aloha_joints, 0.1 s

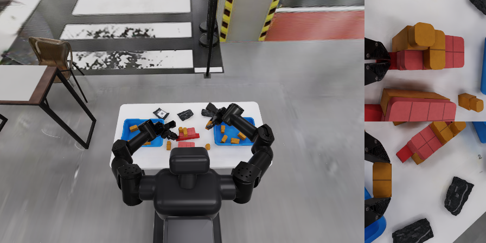R joints -66 -39 76 -77 -39 49 34, 564 -176 134, 22 37 -90, 85 -52 0, 57. L joints -49 30 -71 -64 17 17 -46, 504 77 38, 9 -56 -82, -99 -14 -1, 4. Camera -197 2 1437, 52 2 -86, 0 -100 -2
[-0.855, 0.529, -1.235, -1.126, 0.301, 0.297, -0.808, 0.03, -1.147, -0.685, 1.332, -1.348, -0.680, 0.850, 0.602, 0.54]

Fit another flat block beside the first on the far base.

[-0.855, 0.529, -1.238, -1.122, 0.300, 0.307, -0.810, 0.03, -1.186, -0.644, 1.410, -1.320, -0.594, 0.744, 0.726, 0.15]
